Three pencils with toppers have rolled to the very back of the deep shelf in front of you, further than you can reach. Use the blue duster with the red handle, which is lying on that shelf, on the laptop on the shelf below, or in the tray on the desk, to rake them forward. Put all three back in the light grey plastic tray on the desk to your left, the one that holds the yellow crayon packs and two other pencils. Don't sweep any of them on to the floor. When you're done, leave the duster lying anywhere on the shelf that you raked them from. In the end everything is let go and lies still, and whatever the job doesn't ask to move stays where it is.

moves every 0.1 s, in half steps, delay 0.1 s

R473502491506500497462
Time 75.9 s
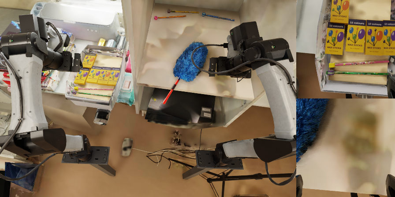C559 R575636364503589546600499495098 L423635369503587549600499496098

R444506484510502495462
R423506476517502494471
R425500478524508496490
R436498481530516497495
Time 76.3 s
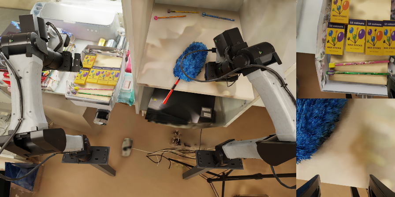C559 R564638361503588547600496502054 L423635369503587549600499496098

R440496484532518497500
R440500484534520498500
R440500486536520500500
R442502484536518502500
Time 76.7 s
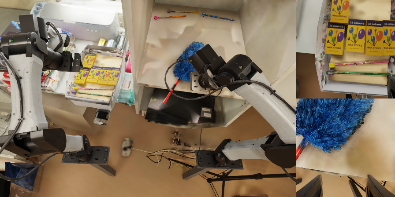C559 R551641355505582556600493502052 L423635369503587549600499496098

R440502484538518502500
R440504484541518504500
R436508485541516504500
R463502496533516505500
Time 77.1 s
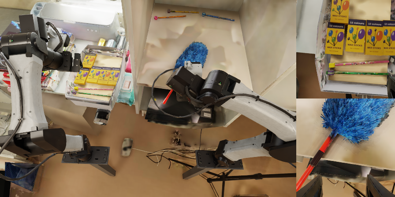C559 R539644349505574568600492501052 L423635369503587549600499496098

R467498495533514507500
R471496495533512507500
R471498491528508503500
R473500493526508501500
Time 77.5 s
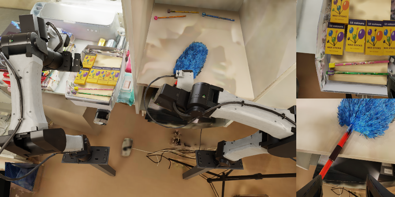C559 R532646345505565575600494498052 L423635369503587549600499496098

R479498496524508503500
R481498494524506502500
R485496495520506502500
R490496499520506500500
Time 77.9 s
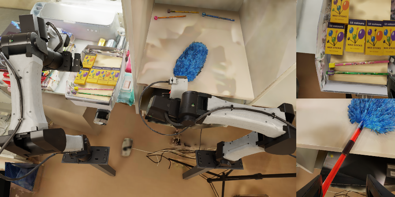C559 R527647343505560580600496497052 L423635369503587549600499496098

R492496499518504500500
R492496497518504500500
R492496497516502498500
R494496499516502498500
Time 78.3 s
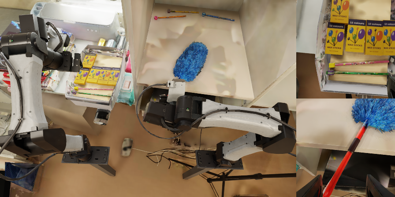C559 R525648342504556582600498497052 L423635369503587549600499496098

R496496500516502498500
R498494502514502497500
R500494502512504497500
R502492504512504497500
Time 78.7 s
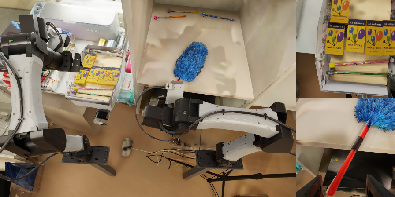C559 R523649341504554584600498496052 L423635369503587549600499496098

R502492504510502497500
R504490504510502497500
R504490504510502495500
R504490504510502495500
R504490504510502495500
R504488504510502495500
R504488504510500497500
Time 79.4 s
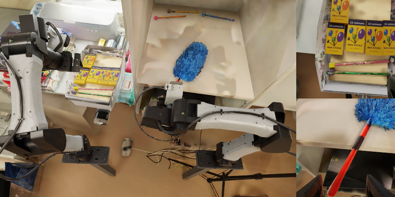C559 R523649341505554584600499496052 L423635369503587549600499496098

R504490502510500497500
R504490502508500497500
R504490502508500497500
R506492501506500497500
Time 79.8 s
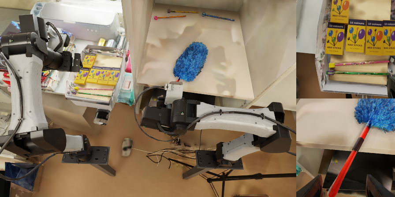C559 R523649341505553585600498495052 L423635369503587549600499496098

R506492501506500497500
R505504512506500497500
R504518524506500497500
R504528534506500497500
R502526540506500499500
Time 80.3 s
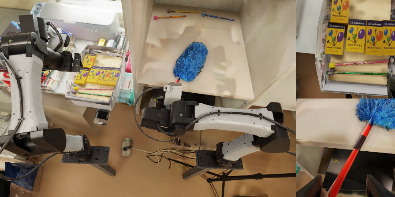C559 R523651342505552585600497496052 L423635369503587549600499496098

R500520536506500503500
R497518530506498503500
R497516524504498504500
R498516520504498504500
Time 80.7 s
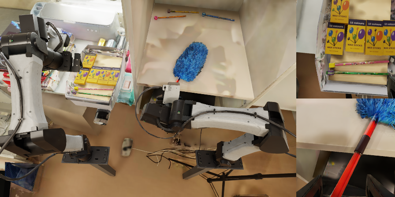C559 R523658348507551586600495495052 L423635369503587549600499496098

R497506514503498506500
R499500508
R498492504502498504471
R502492502502498504471
